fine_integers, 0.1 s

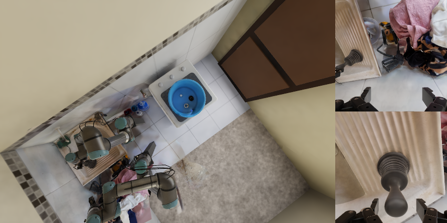R 562 -44 107, 39 29 -87, 13 92 37, 67. L 373 284 426, 48 -1 -87, 2 100 0, 88. Camera -420 -67 1495, -3 -5 -100, -90 43 1
56221,-4442,10750,2775,27081,4816,6716,37297,28360,42572,322,26352,-53,8760

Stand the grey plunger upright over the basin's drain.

56989,-4074,9475,2784,27047,4781,6760,37298,28360,42573,322,26351,-53,8760
